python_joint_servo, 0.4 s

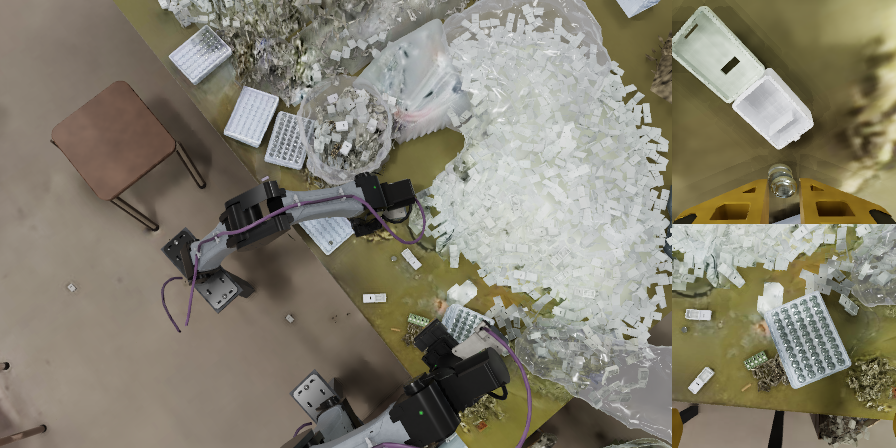R joints -13 76 99 -83 -7 -11, 276 -272 321, 51 1 -86, 1 -100 -1, 93. L joints -26 124 91 -58 0 3, 363 53 20, -1 1 -100, -49 -87 0, 10. Camera 136 -95 1357, 13 14 -98, 73 -69 0
right.servo_j([-0.221, 1.331, 1.722, -1.441, -0.123, -0.195])
right.gripper.move(0.093)
left.servo_j([-0.454, 2.167, 1.594, -1.010, -0.003, 0.060])
left.gripper.move(0.010)

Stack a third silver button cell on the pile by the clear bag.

left.gripper.move(0.025)
